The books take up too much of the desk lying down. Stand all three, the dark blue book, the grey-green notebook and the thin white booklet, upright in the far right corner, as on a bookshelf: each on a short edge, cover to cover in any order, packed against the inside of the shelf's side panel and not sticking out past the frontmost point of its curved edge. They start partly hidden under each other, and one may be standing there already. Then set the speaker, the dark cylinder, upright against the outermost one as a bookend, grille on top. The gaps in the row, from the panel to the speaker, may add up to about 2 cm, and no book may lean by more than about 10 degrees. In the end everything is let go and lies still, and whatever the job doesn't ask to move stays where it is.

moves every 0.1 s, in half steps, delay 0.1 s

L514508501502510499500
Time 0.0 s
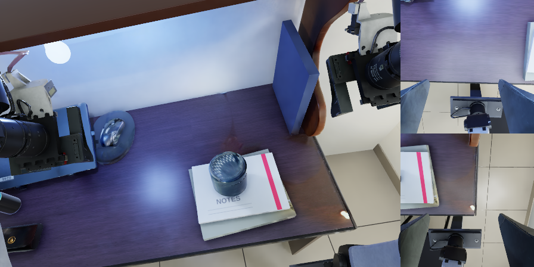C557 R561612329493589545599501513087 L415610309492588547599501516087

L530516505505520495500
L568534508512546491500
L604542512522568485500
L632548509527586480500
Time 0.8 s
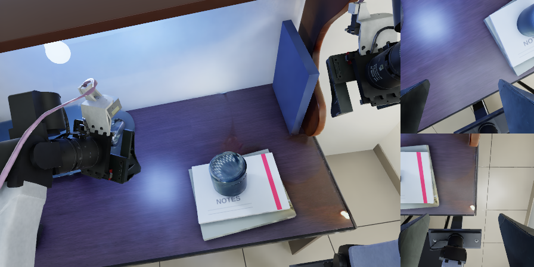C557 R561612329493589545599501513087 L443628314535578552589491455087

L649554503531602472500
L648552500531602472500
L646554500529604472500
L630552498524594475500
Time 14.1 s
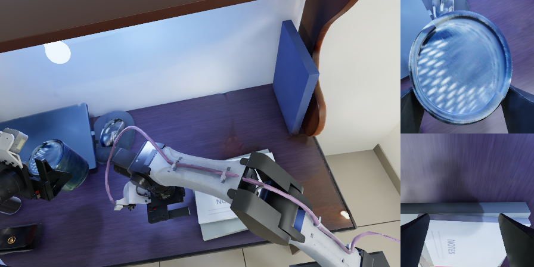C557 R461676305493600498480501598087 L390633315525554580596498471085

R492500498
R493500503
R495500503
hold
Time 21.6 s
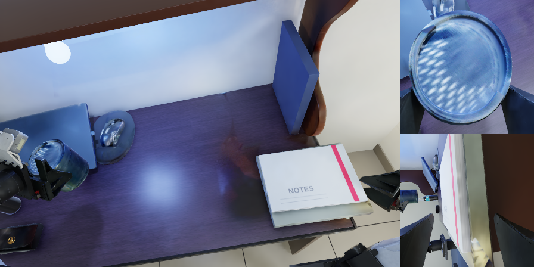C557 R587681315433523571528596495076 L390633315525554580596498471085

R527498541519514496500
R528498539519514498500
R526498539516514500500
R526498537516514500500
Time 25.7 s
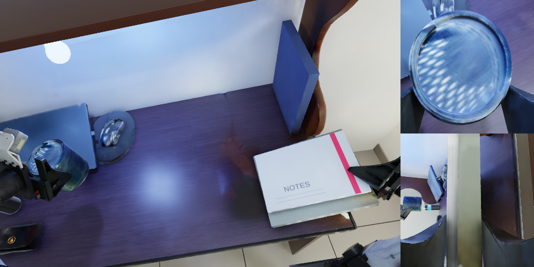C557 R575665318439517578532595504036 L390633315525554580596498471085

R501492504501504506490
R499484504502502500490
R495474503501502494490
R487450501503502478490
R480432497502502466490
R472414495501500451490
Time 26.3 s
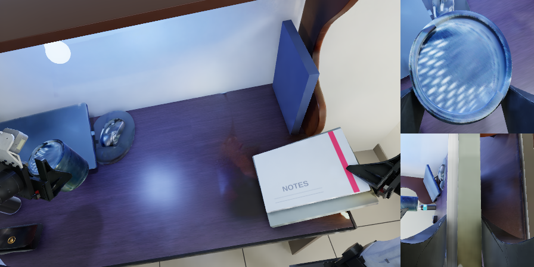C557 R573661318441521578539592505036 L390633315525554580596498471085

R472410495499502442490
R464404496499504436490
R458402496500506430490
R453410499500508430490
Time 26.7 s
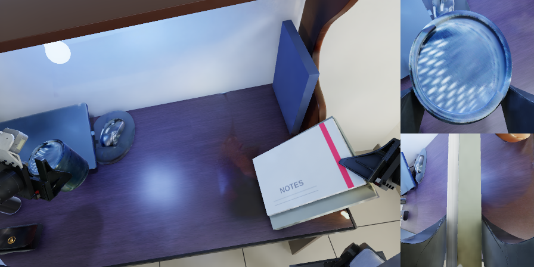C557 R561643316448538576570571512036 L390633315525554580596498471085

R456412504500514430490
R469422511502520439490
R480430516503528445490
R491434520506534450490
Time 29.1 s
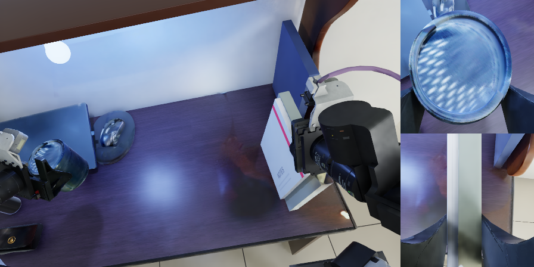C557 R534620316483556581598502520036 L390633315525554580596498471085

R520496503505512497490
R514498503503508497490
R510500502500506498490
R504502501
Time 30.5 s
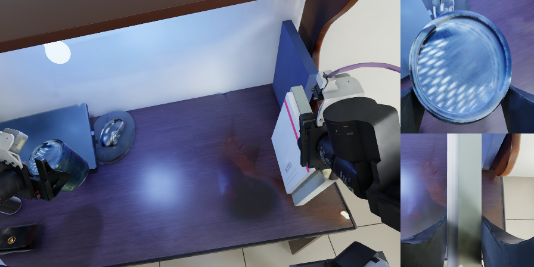C557 R539620321492556583600500510036 L390633315525554580596498471085

R489498617492492498490
R482498621496488499490
R478498620500484500490
R476496620500482502490
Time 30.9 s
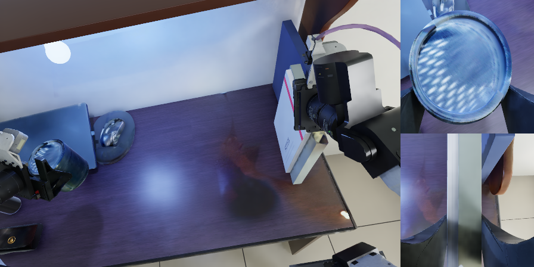C557 R540621339496559581600499505036 L390633315525554580596498471085

R476494609500484502490
R474492603501484502490
R471494588501484502490
R471498579503486503490
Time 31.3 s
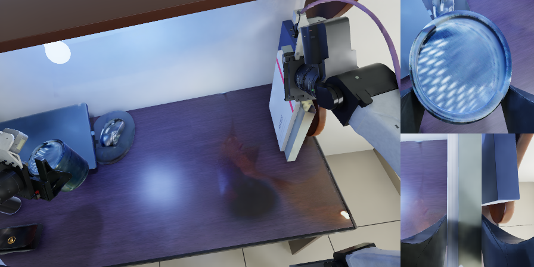C557 R539622360495560580600499507036 L390633315525554580596498471085

R473504570501486502490
R475510564501488502490
R478516550497488503490
R479518538497488503490
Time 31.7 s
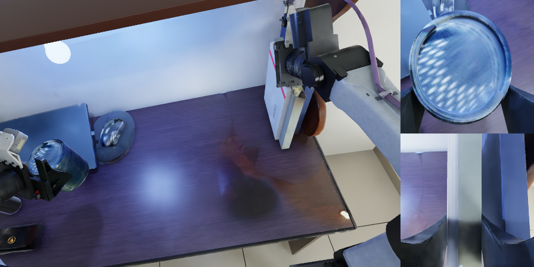C557 R537626370495561579600498508036 L390633315525554580596498471085

R479520526495488503490
R481520520495488503490
R482522516493488503490
R483528512491488502490
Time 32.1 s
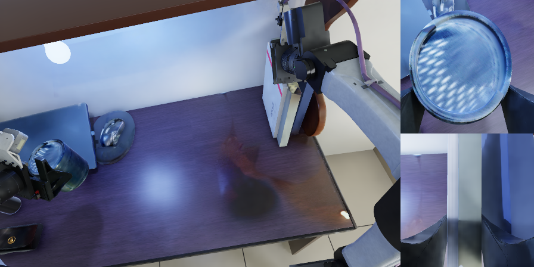C557 R537628375495563578600499508036 L390633315525554580596498471085

R482526506491488502490
R484528500491488502490
R484528498491488502490
R484526496491488502490
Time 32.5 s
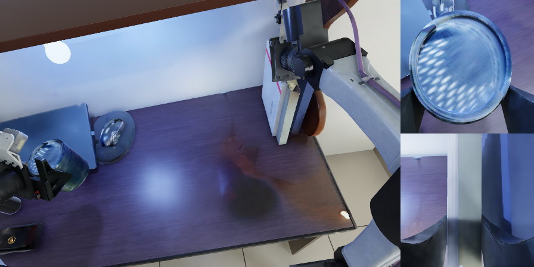C557 R536628377495563578600499508036 L390633315525554580596498471085

R484528496491488502490
R484528496491488502490
R486526497491490502490
R486526497491490502490
R484526496493492503490
R487526495493494503490
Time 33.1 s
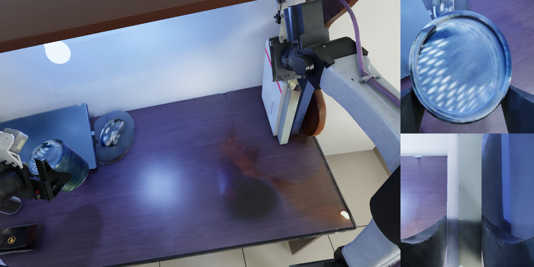C557 R536628377493563578599497511036 L390633315525554580596498471085

R487526495493496504490
R489526495493498504490
R489524495493498504490
R491520496493498504490
R493516496495500505514
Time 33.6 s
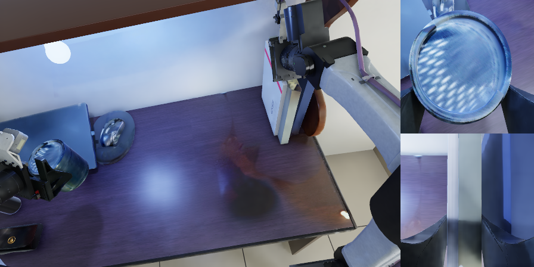C557 R536628377493563578599497511036 L390633315525554580596498471085

R492512498497502503500
R498508491498506501509
R512506482495510497500
R520502458495510495500
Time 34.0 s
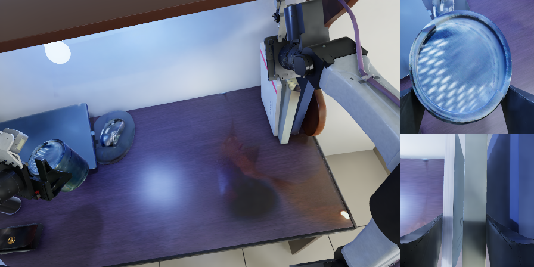C557 R534628378489561578599501513048 L390633315525554580596498471085

R526494432495510495500
R530490406495510495500
R531488394496510493500
R529488386497508493500
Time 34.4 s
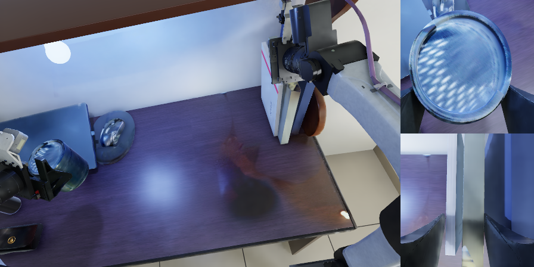C557 R536623369489560579599502513048 L390633315525554580596498471085

R527496377496506493500
R533494362496504493500
R539486355496502493500
R554486359485502492519
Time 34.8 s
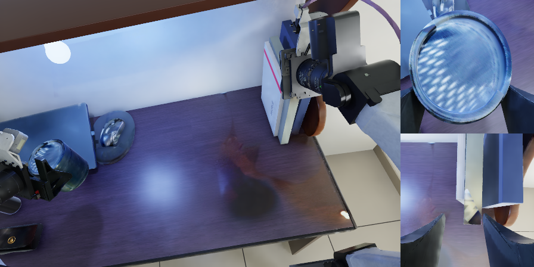C557 R538618353487559580599503514048 L390633315525554580596498471085

R566490370474502490519
R569500399468502488527
R570488428472502489516
R556490447478500489514
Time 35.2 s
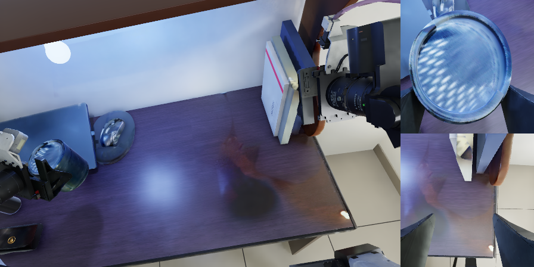C557 R548613332488571570599504514082 L390633315525554580596498471085

R539498464484500490506
R526512477486500490500
R521518482488502491500
R518518484490502489500
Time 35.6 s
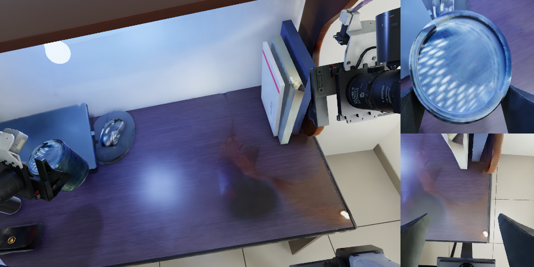C557 R550611329487573567599504516086 L390633315525554580596498471085

R520518484492504490500
R520518484492506490500
R520518484492506492500
R520516486494506492500
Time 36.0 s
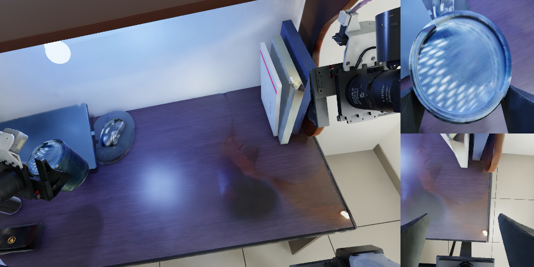C557 R550611328487574566599503516086 L390633315525554580596498471085

R517512490496504493500
R512510493497504495500
R508510494
R503508495
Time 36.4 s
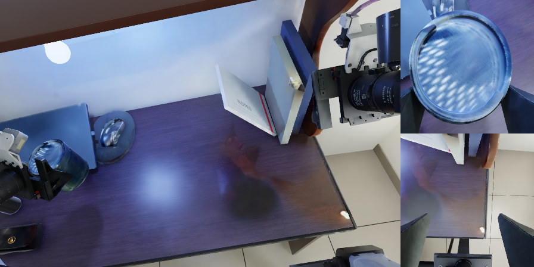C557 R552612328490575565599501514086 L390633315525554580596498471085

R501506496
hold
hold
hold
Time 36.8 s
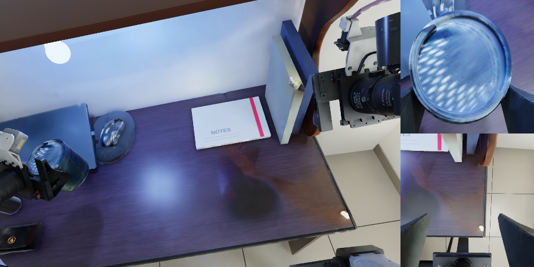C557 R553613327491576564599500514086 L390633315525554580596498471085

hold
R482506500
R465514502502500500500
R421534504506502501500
R387550502510504502500
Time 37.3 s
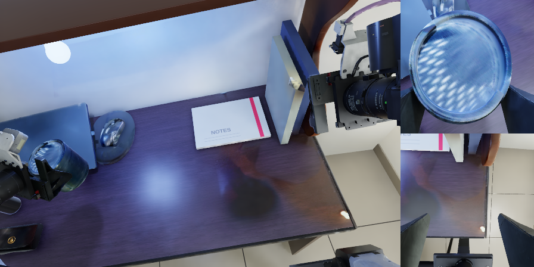C557 R547616328489575566599500516086 L390633315525554580596498471085

R369564500510508502500
R370568502510516502500
R382570521510520502500
R394576541510522502500
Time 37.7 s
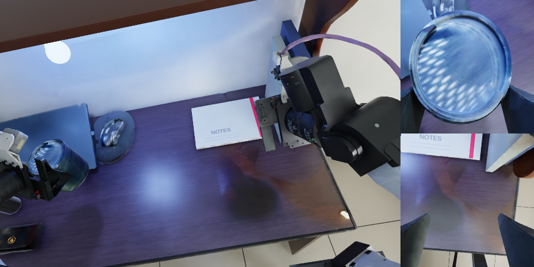C557 R522626328485570570598501520086 L390633315525554580596498471085

R418584569510520500500
R432586587511514498500
R452588608509510496500
R462592618508506494500
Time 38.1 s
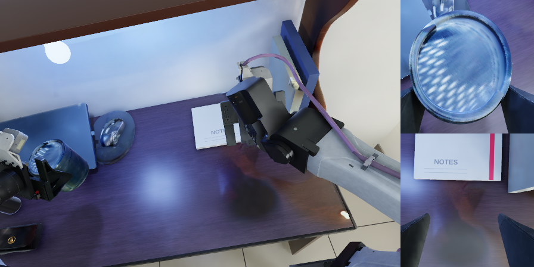C557 R509636341488564576599503514086 L390633315525554580596498471085

R472596627506502493500
R477598632506500491500
R470592635506496493500
R459580640509494496500
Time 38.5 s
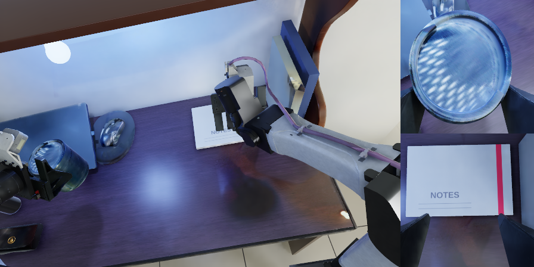C557 R504655365492559580600500509086 L390633315525554580596498471085

R456564642513494499500
R457562638510494500500
R464562627506494499500
R467560620504492499500
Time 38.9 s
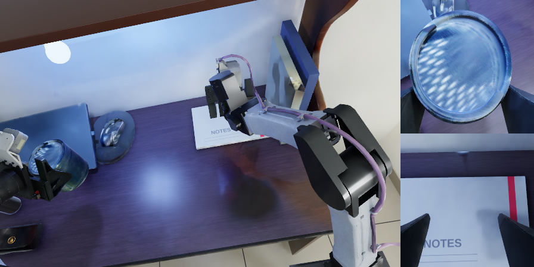C557 R500666384492555583600500509086 L390633315525554580596498471085

R472550602504492501500
R474542591504494501500
R476528566504494501500
R478520548502494500500
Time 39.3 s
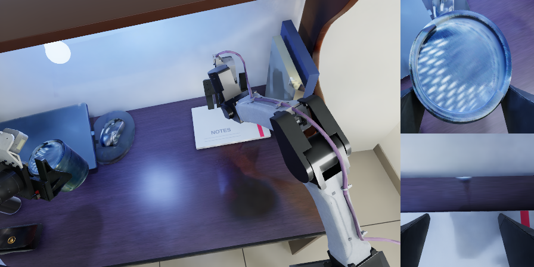C557 R497676401492554584600499510086 L390633315525554580596498471085

R483514527502494500500
R487508520
R489508514
R490508514
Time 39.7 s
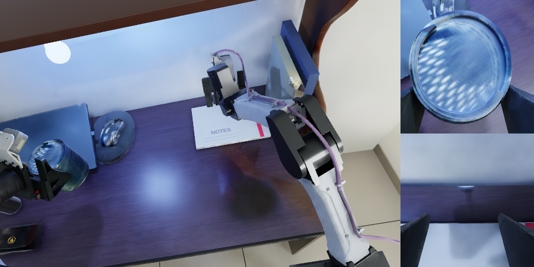C557 R496676403491554584599499511086 L390633315525554580596498471085

R489508514
R490508514
R491508510
R494504507
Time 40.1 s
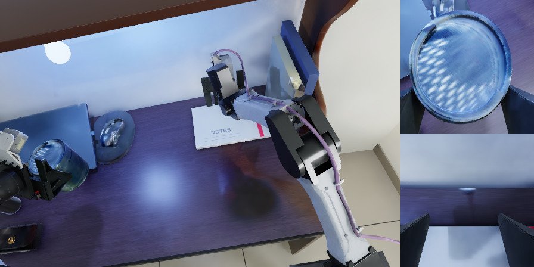C557 R495677404490554584599499512086 L390633315525554580596498471085

R495500505
R497496503
hold
hold
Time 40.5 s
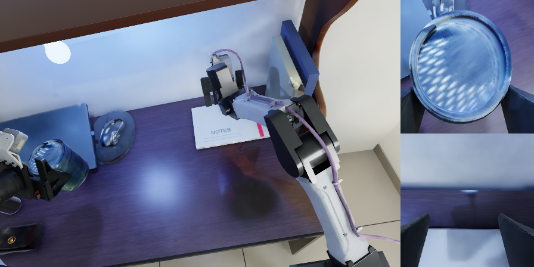C557 R495677405490553584599499513086 L390633315525554580596498471085

hold
R499510504498500500500
R500518508496500501500
R500536510494500501500
R502550509490500500500
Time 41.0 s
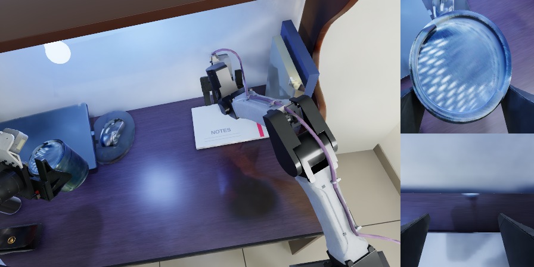C557 R494678406489553584599500513086 L390633315525554580596498471085

R501558502492500498500
R501556496494500499500
R499540494
R500538490
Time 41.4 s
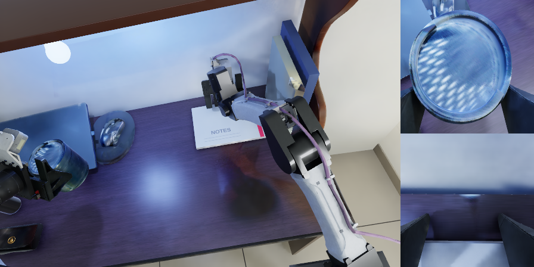C557 R494685408489554583599500513086 L390633315525554580596498471085

R503538486494500499500
R504538484492500498500
R504538482490500498500
R504538482490502498500
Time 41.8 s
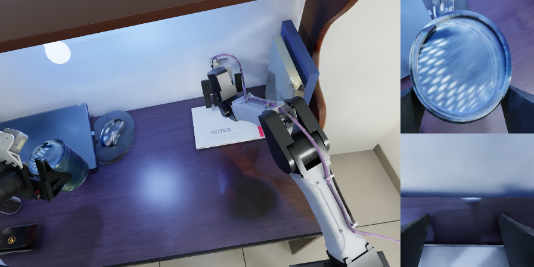C557 R494685409489553584599501513086 L390633315525554580596498471085

R504538482490502498500
R504538482490500498500
R504538482490500498500
R504536482490500498500
R504536482493502496500
R505536479491500496500
R506538473487500495500
R507544461483500494500
R506546450477498493500
R507546434471498493500
R512548425467498492500
R513546413463498491500
R513544402461496491500
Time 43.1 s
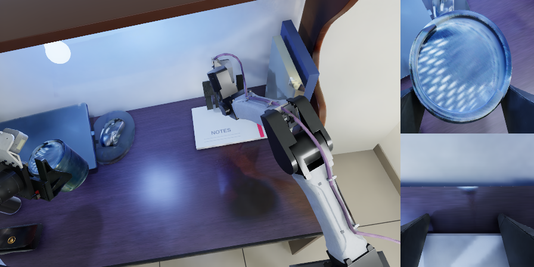C557 R496685404491561579599500511086 L390633315525554580596498471085

R511540392457496492500
R507540384452496493500
R501538375448494494500
R496532368448492494500
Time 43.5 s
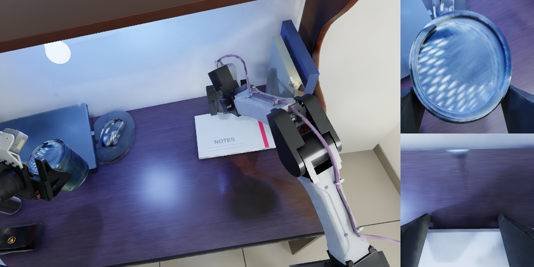C557 R500685394495573568600499509086 L390633315525554580596498471085

R492530362446490495500
R490526360444490495500
R488524359444490495500
R487520363445490497500
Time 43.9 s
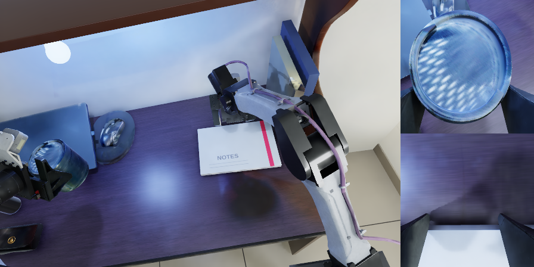C557 R503686377498589546600499507086 L390633315525554580596498471085

R487518365447488498500
R487516363445488499500
R487512365453490499500
R487510372461490499500
